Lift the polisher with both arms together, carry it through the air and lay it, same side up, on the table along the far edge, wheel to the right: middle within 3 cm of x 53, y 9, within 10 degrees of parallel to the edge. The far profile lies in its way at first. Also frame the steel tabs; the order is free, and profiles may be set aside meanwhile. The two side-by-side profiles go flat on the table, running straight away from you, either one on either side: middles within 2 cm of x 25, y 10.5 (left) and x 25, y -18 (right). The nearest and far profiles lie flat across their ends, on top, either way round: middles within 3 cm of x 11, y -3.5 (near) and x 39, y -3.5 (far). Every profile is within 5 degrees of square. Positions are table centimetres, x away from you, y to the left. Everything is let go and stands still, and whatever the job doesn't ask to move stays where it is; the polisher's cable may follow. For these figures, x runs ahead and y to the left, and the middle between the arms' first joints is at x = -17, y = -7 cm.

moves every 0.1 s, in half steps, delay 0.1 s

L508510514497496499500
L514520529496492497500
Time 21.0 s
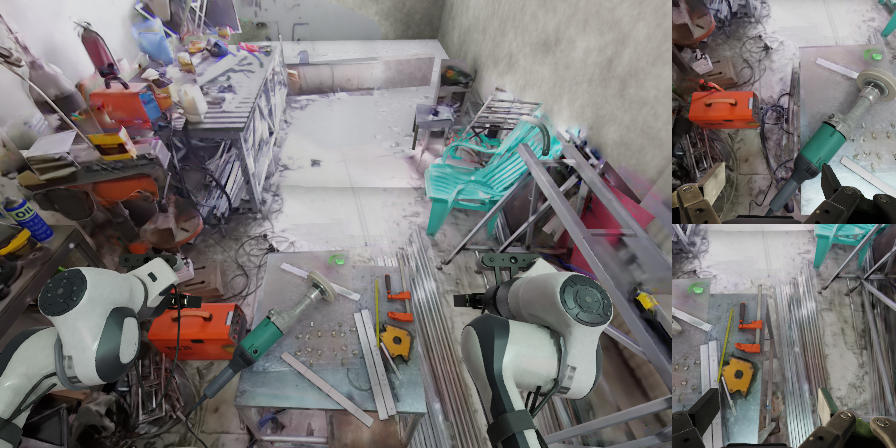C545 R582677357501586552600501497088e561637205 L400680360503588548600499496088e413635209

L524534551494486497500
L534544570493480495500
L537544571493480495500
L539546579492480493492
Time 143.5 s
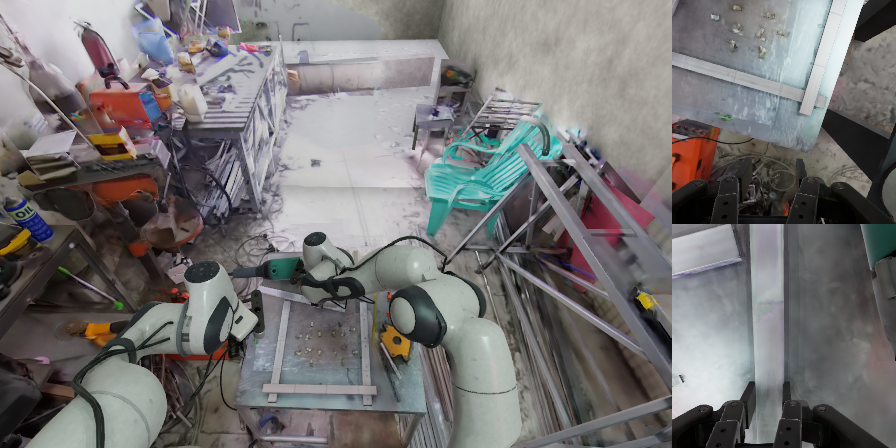C545 R481776417501600500526500597027e550651339 L429725352500600500524499403044e421614239

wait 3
R500480500
R500460500
R507442496
R513430495501498502490
R539444483499488503490
R564464471499480503490
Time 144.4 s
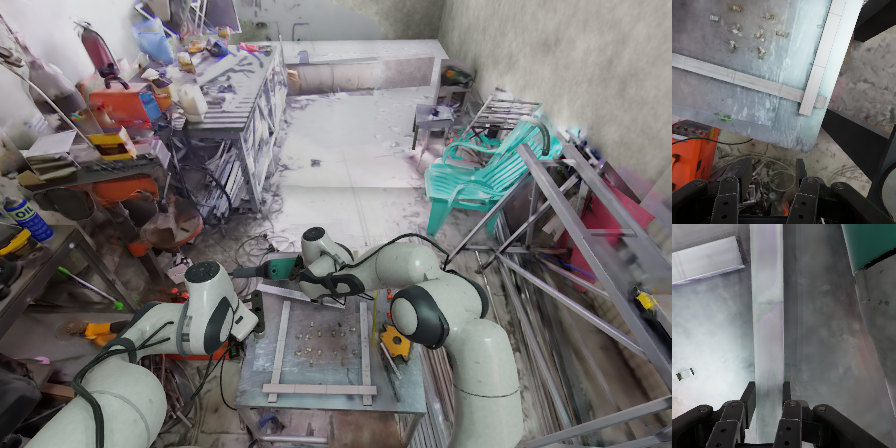C545 R481770418501600500526499597027e551648337 L430725352501600499523499403044e420614239

R588484460499476503490
R598494455499474503490
R594498455500476504490
R584496458501476506490
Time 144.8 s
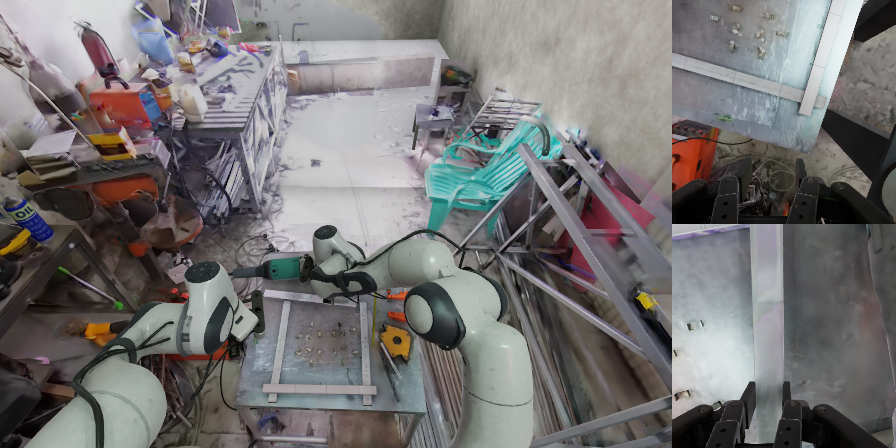C545 R493767414502600499516501599027e557642334 L430725352501600499523499403044e420614239

R571492463503478505490
R554490470503480505490
R538500477505486504490
R521508484505490504490
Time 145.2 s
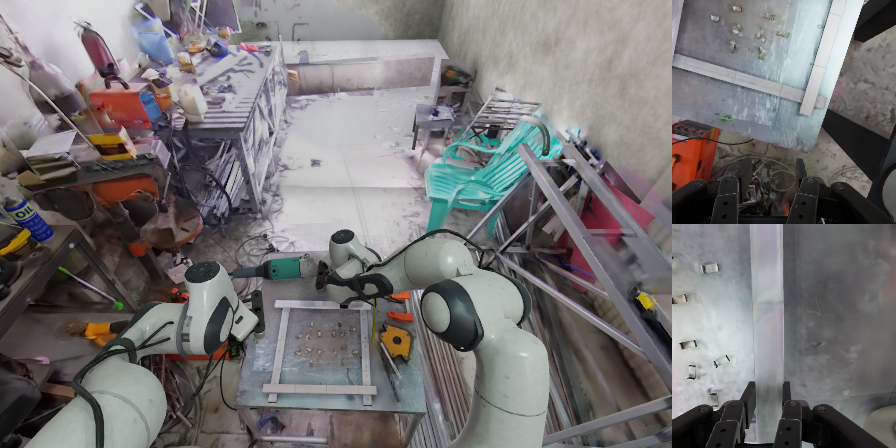C545 R504768409502600498507502600027e563637331 L430725352501600500523500403044e420614239

R510510490505492504490
R504514495505492504490
R504514503505494504490
R504516507506494503490
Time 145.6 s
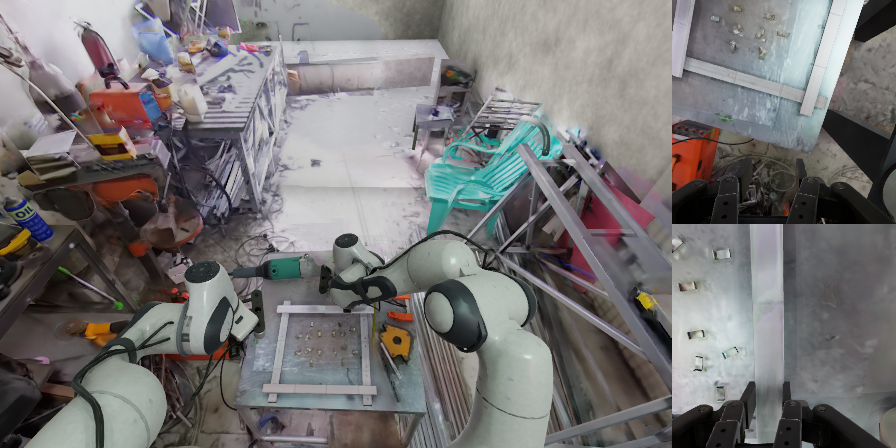C545 R506770406502600497504503600027e564636330 L429725352501600500523500403044e420614239

R503518510506496503490
R502520512506494503490
R501520513506494503490
R498522513506494503490
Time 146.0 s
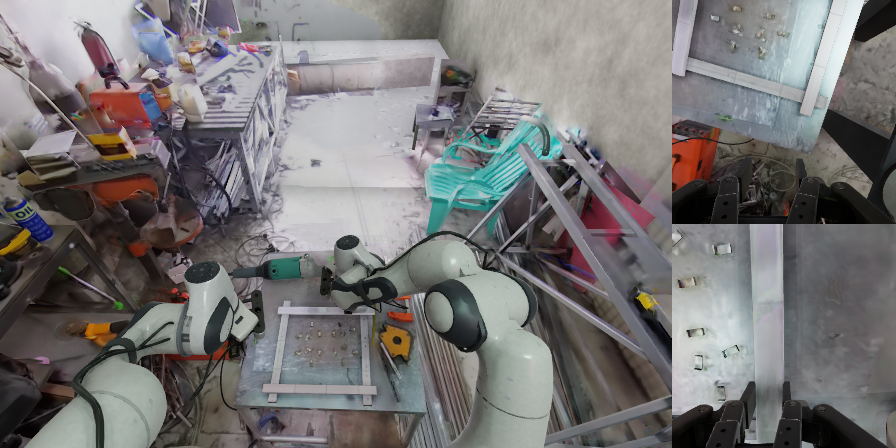C545 R507771406502600497505503600027e564636330 L429725352501600500523500403044e420614239

R498520513506494503490
R498520513506494503490
R498518513505494502490
R498518513505494502490
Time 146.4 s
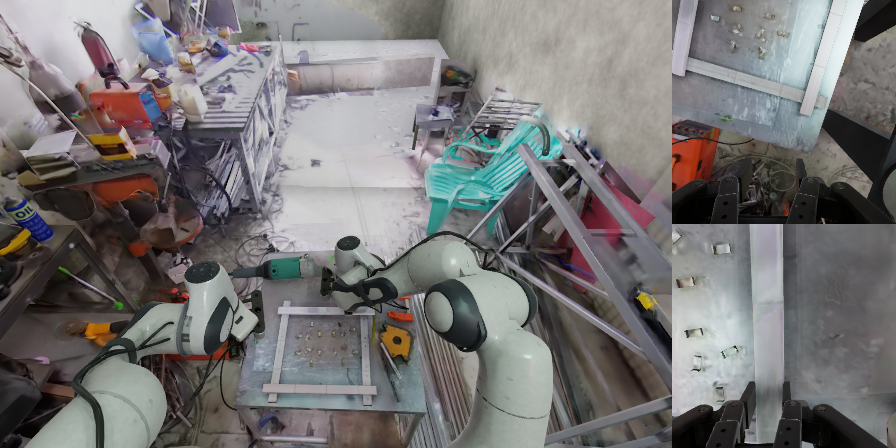C545 R507771406501600497505502600027e564636330 L429725352501600500523500403044e420614239

R498516513505494502490
R498516513505494502490
R497516511
R497512506
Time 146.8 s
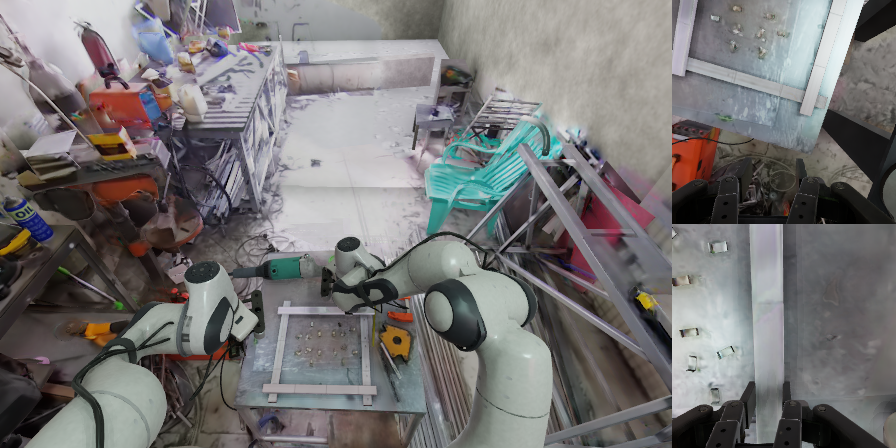C545 R507772407501600499503501600027e564636330 L429725352501600500523500403044e420614239

R497506504
hold
hold
R499496503
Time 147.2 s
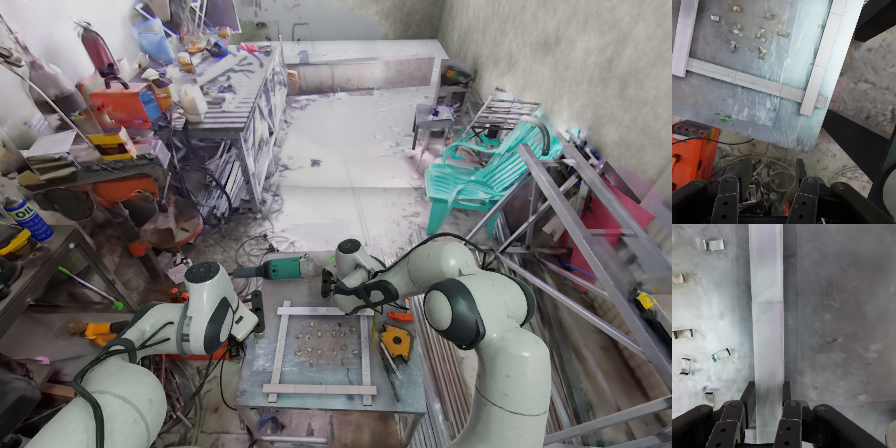C545 R506774407500600500502500600027e564637331 L429725352501600500523500403044e420614239

R499496503
R499496503
R501496502
R501496502
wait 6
R502500499500502500517
R502500499500502500517
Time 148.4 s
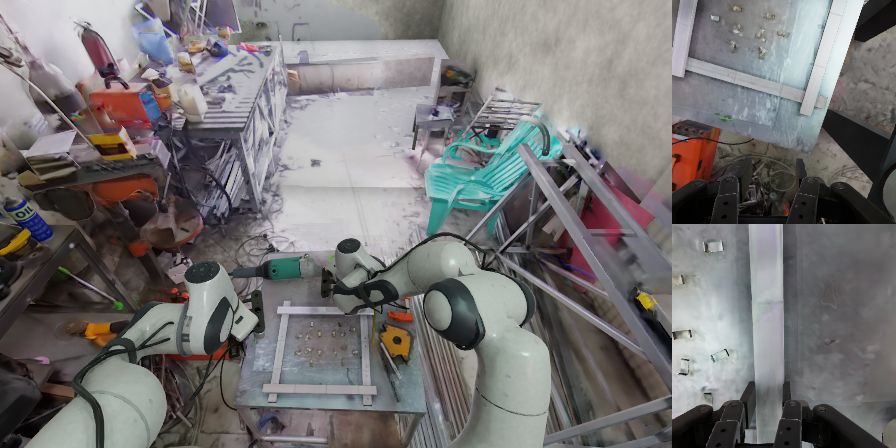C545 R506773408500600500502500600027e564637331 L429725352500600500523500403044e420614239

R502500499500502500517
R501500497500502500513
R501500497
hold
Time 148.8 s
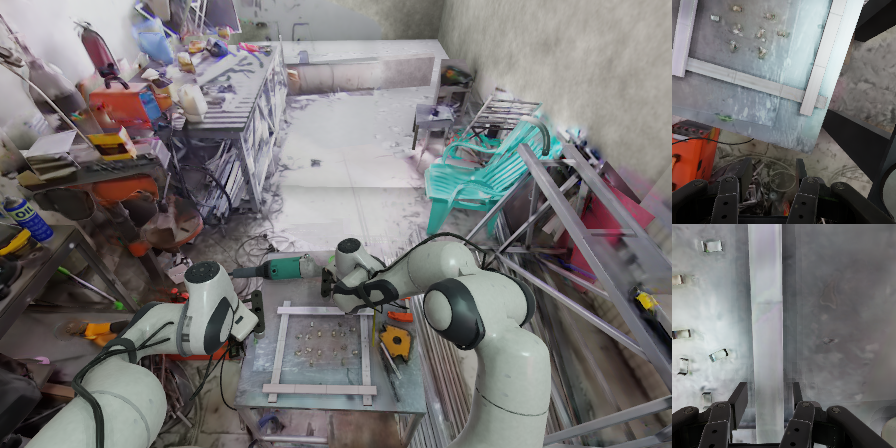C545 R506773408500600500502500600043e564637331 L429725352500600500523500403044e420614239

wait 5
R500478496
R500458496
R504420491
R506388483
R517366465498506501500
R531360449498512501500
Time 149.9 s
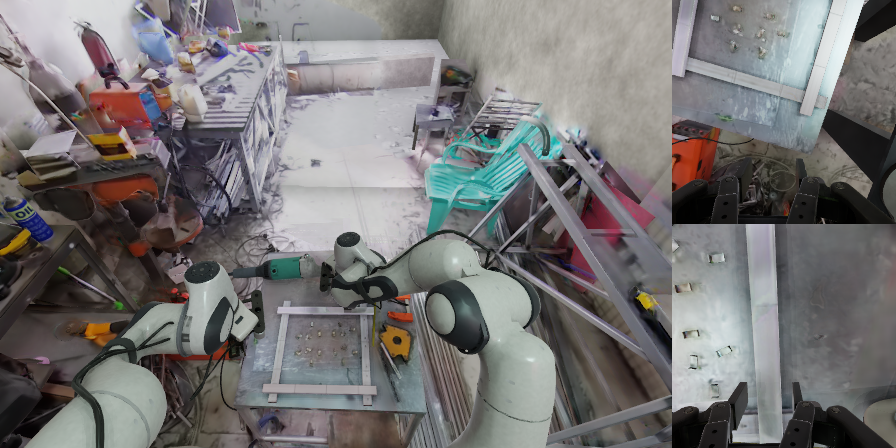C545 R506764409500600501505499600043e564633327 L429725352500600500523500403044e420614239

R549366427498520501500
R559376412497526499500
R566386404499528498500
R566390401501530497500
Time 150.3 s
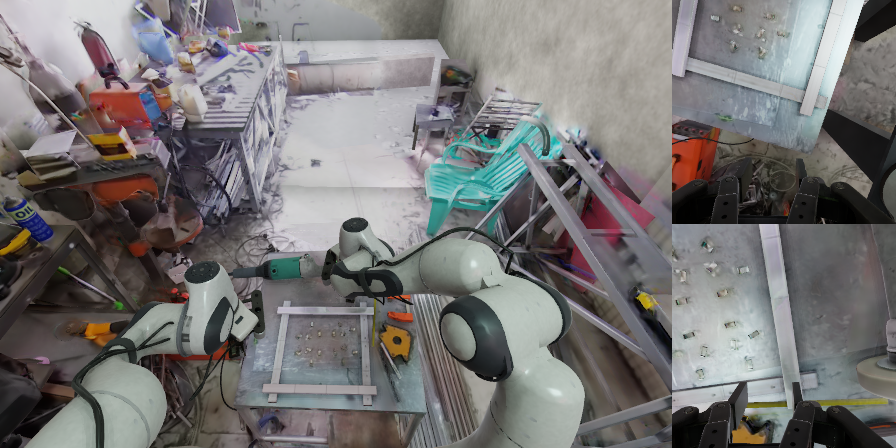C545 R510745401499600500518501598043e564620312 L429725352500600500523500403044e420614239

R561402409501526497500
R557412418503522496500
R547434437503516496500
R537450452501510497500
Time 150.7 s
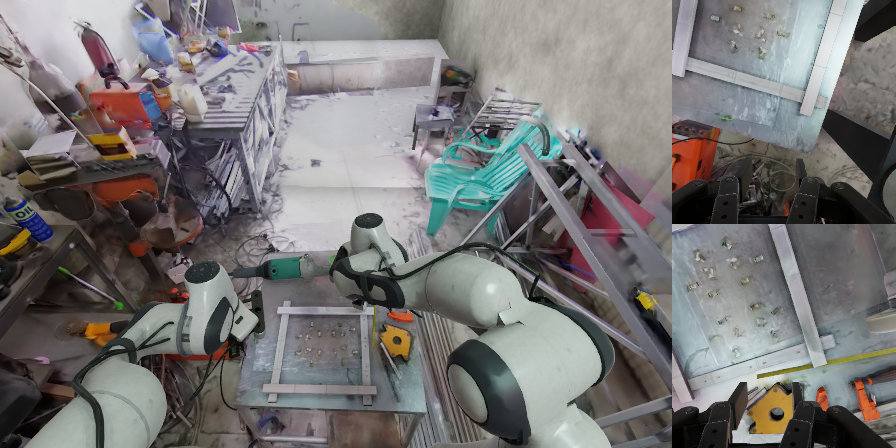C545 R517731390499600499533501594043e561611293 L429725352500600500524500403044e420614239

R525472470
R514486483
R508496493
R505498497
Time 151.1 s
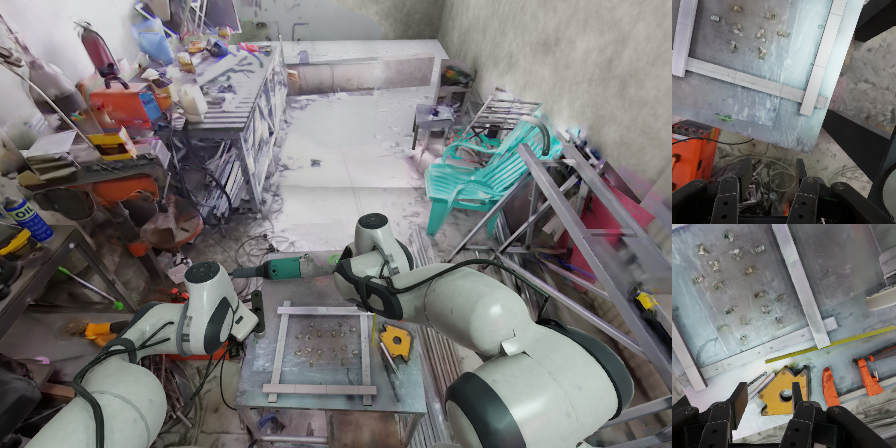C545 R520726385502600500538499592043e558609283 L429725352500600500524500403044e420614239

R503498498
R503496498
R501496497
R499496498
